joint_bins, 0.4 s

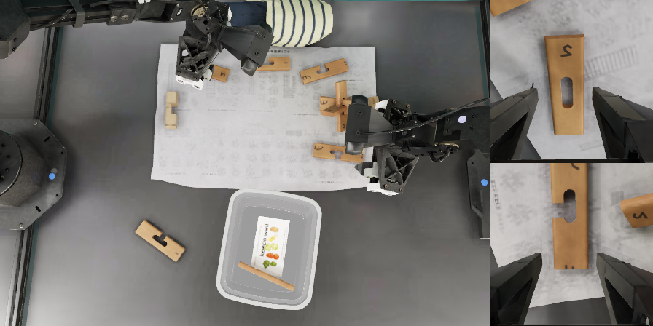R joints -11 -6 57 2 18 -5, 53 -175 27, 6 37 -93, 99 -13 1, 42. L joints 32 22 12 -1 56 51, 221 112 30, 0 -1 -100, -95 31 0, 41. Camera -141 14 790, 22 3 -98, 3 -100 -2

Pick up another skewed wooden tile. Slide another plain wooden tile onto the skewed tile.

127 135 130 131 120 123 177 130 130 130 128 123 130 175
